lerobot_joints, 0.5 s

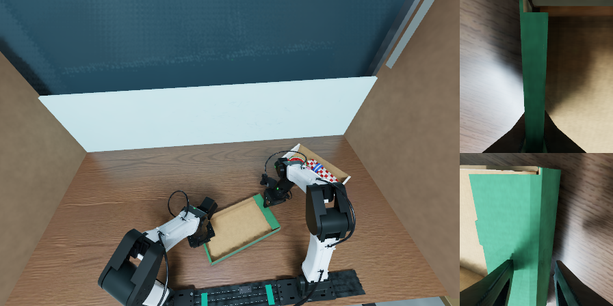R joints 2 113 77 -62 -22 -20, 322 -180 55, -13 37 -92, 32 -86 -40, 34. L joints -33 93 47 -45 1 -53, 203 121 20, -2 1 -100, 35 -94 -1, 8. Camera -45 9 872, 65 -4 -76, -8 -100 -2
{"right_j1.pos": 1.9, "right_j2.pos": 112.6, "right_j3.pos": 76.6, "right_j4.pos": -61.9, "right_j5.pos": -21.8, "right_j6.pos": -20.4, "right_grip.pos": 37, "left_j1.pos": -32.9, "left_j2.pos": 92.8, "left_j3.pos": 46.7, "left_j4.pos": -45.2, "left_j5.pos": 1.0, "left_j6.pos": -52.5, "left_grip.pos": 9}

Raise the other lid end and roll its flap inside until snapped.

{"right_j1.pos": 2.0, "right_j2.pos": 114.1, "right_j3.pos": 76.5, "right_j4.pos": -62.0, "right_j5.pos": -21.9, "right_j6.pos": -20.4, "right_grip.pos": 37, "left_j1.pos": -32.9, "left_j2.pos": 92.8, "left_j3.pos": 46.7, "left_j4.pos": -45.2, "left_j5.pos": 1.0, "left_j6.pos": -52.5, "left_grip.pos": 0}
